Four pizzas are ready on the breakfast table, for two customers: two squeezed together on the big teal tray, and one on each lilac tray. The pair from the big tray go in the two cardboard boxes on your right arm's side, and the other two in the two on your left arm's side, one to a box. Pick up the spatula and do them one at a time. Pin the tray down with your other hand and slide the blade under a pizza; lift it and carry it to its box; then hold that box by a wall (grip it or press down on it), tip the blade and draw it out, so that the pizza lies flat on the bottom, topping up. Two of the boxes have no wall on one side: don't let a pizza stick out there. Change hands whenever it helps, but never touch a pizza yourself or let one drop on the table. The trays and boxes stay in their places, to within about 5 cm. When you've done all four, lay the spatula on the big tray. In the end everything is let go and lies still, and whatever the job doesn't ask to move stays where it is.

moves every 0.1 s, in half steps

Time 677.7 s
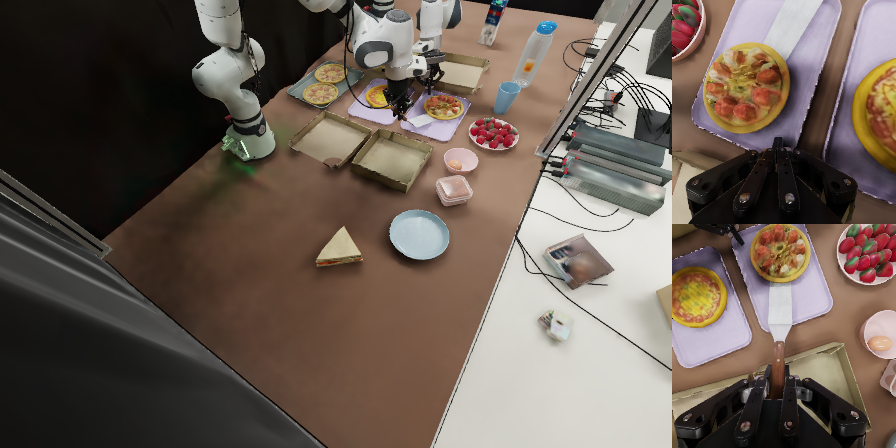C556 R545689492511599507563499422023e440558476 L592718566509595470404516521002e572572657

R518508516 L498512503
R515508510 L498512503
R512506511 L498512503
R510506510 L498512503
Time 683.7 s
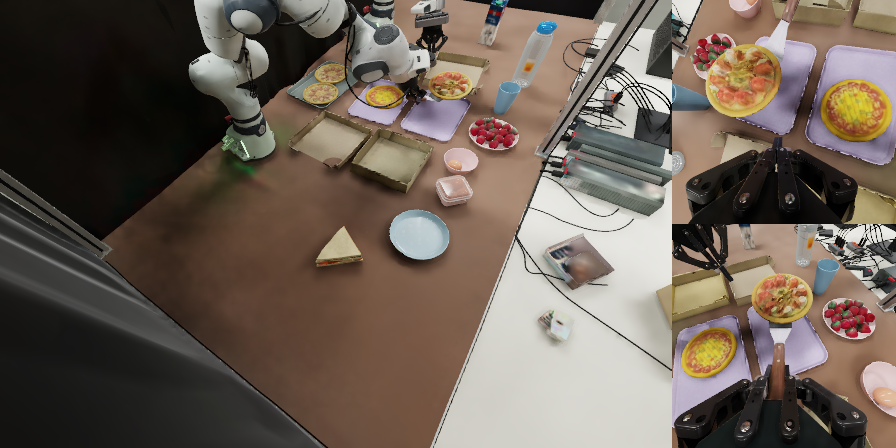C556 R563683506541585533563501422023e444566458 L589685573509595470404516522002e562554683

R490494490 L500508493
R495498494 L500508493
L500508493
L500508493
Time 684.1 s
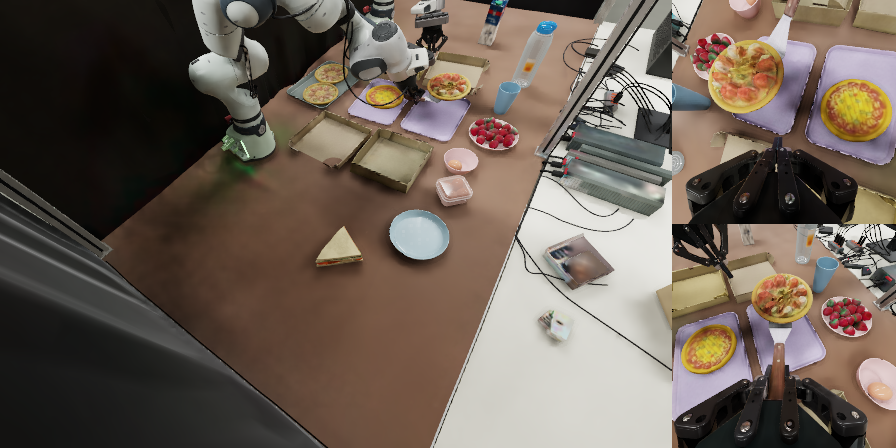C556 R561682504540586531563499422023e443564460 L589685573509595470404516522002e562554683

R503502502 L500506493
R503502502 L501504491
R503502502 L501502491
R503502502 L503498490
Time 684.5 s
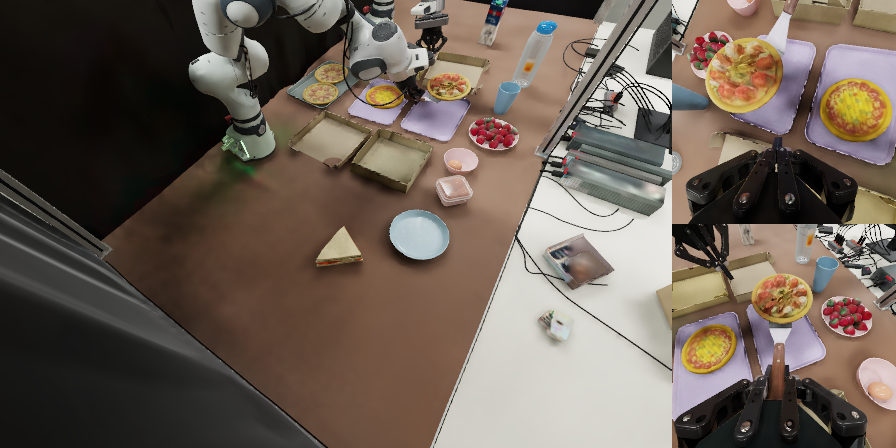C556 R561682504540586531563499422023e443564460 L589686573509595471404515522002e563555682

R503502502 L501498491
R503502502 L502498494
R503502502
R503502502
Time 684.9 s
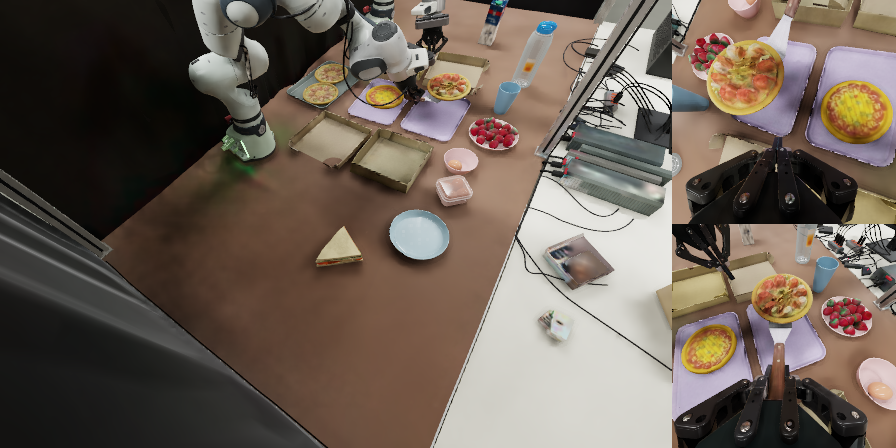C556 R561682504540586531563499422023e443564460 L589685572509595470404515522002e563555682

R503502502
R503502502
R505502506 L504500508
R509502511 L507502515502502501498
R515502523503502500490 L514504535504504501514
R523500536 L522506555507504500505
R534500556500504500490 L529508580512506501509
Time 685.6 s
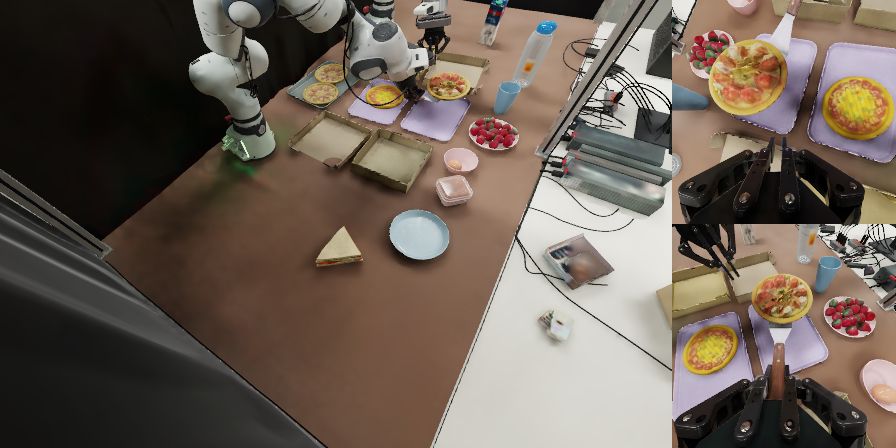C556 R562683507540586532563500422023e444565461 L592687574507595471404514524011e564555682

R543498570500506500490 L532508599513506502500
R550496582500510500490 L530502613514508500511
R554492590500510500490 L527496620516508499506
R554490590498510499490 L522492624516508499511
